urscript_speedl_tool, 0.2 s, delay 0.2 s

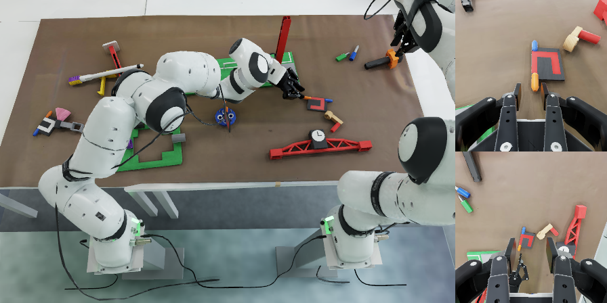R 513 770 702, -1 100 -1, 9 0 -100, 40. L 282 1063 744, 76 64 -11, -14 0 -99, 32. Camera 1089, -1 91 42, 100 1 0

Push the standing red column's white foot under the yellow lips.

speedl(in_tool([0.000, 0.000, 0.000, 0.00, 0.00, 0.00]), a=5) # right
rq_move(138) # right
speedl(in_tool([0.001, 0.001, 0.018, 0.00, 0.00, 0.00]), a=5) # left
rq_move(160) # left
